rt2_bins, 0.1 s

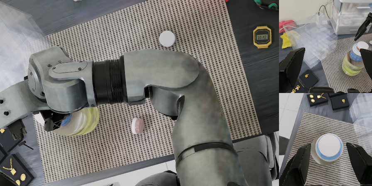R 209 145 154, -17 62 -77, 97 25 -1, 53. L 152 283 225, 90 -34 -27, -35 -94 3, 82. Camera 90 -226 771, 16 30 -94, -24 -91 -33

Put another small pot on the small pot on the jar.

0 128 127 131 128 128 128 87 128 128 128 128 128 128 0
